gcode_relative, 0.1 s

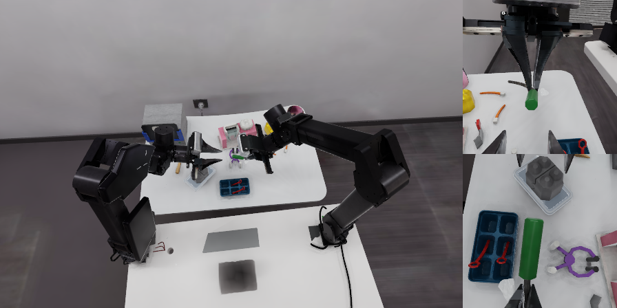R 267 -71 157, 2 63 -78, 99 7 8, 4. L 272 31 179, -7 -98 -16, -100 7 -3, 28. Camera -115 12 931, 46 -3 -89, -10 -100 -2

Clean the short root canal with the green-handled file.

T1 G91 G1 X0.0 Y0.0 Z0.0 A0.0 B0.0 C0.0 S0.0
T2 G91 G1 X1.0 Y-6.6 Z-1.0 A0.0 B0.0 C0.0 S28.8
